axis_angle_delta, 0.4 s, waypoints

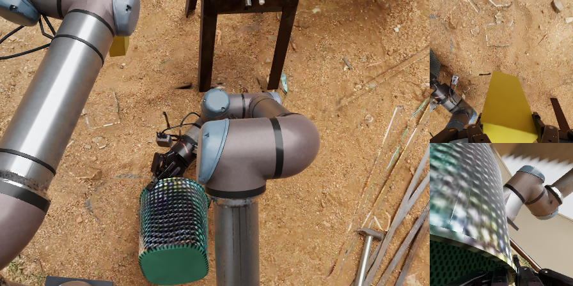R 332 121 172, -82 57 4, 43 59 68, 11. L 660 231 504, 9 -25 -96, 96 29 2, 60. Camera 152 16 1307, 28 -5 -96, 9 -99 8

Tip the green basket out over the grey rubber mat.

right position: 2.3 1.0 -2.4; rotation: -0.46 0.84 0.29 11.9; gripper: 0.0
left position: 0.0 0.0 0.0; rotation: 0.68 0.04 -0.73 0.1; gripper: 2.0
